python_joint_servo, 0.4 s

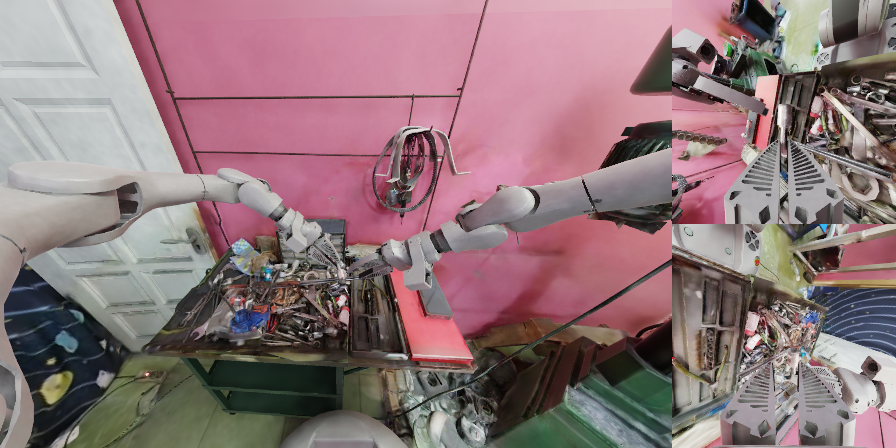R joints 85 -56 -161 -118 -34 20 -11, 476 -40 224, 24 74 -63, -19 67 71, 43. L joints -46 45 112 -70 2 -60 -30, 533 29 212, -3 -67 -74, -15 74 -66, 11. Base. Camera 46 24 649, 86 1 -50, 1 -100 0
right.servo_j([1.481, -0.972, -2.808, -2.053, -0.586, 0.342, -0.190])
right.gripper.move(0.043)
left.servo_j([-0.805, 0.780, 1.948, -1.229, 0.037, -1.054, -0.530])
left.gripper.move(0.011)
base.move(0.000, 0.000, 0.000)

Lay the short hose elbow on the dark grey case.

right.servo_j([1.489, -0.991, -2.814, -2.072, -0.597, 0.337, -0.232])
right.gripper.move(0.044)
left.gripper.move(0.000)
